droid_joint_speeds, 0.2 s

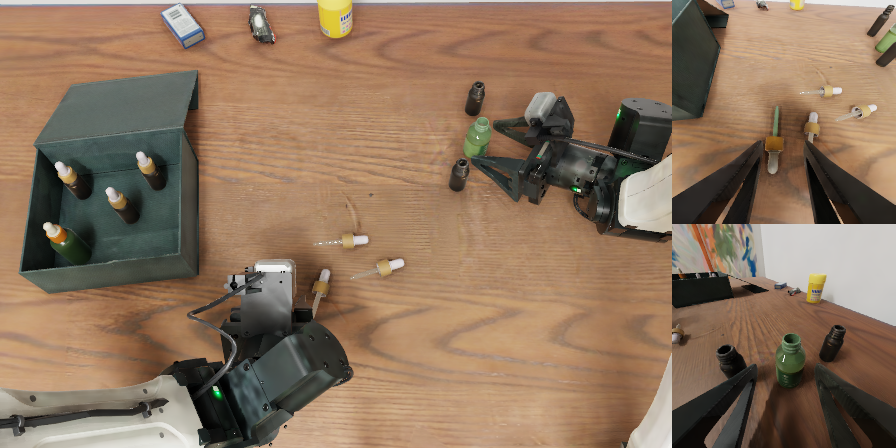R joints -8 133 57 43 -64 -31, 459 -159 41, 49 84 -24, 87 -50 1, 61. L joints -59 79 14 9 -42 -48, 220 104 45, 79 -1 -61, 2 -100 4, 42. Camera 6 -4 711, 44 7 -90, 5 -100 -5

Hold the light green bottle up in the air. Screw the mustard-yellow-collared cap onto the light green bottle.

[0.15, 0.14, 0.11, 0.18, 0.10, 0.18, 0.32, 0.19, 0.47, -0.04, 0.65, 0.11, 0.21, 0.53]
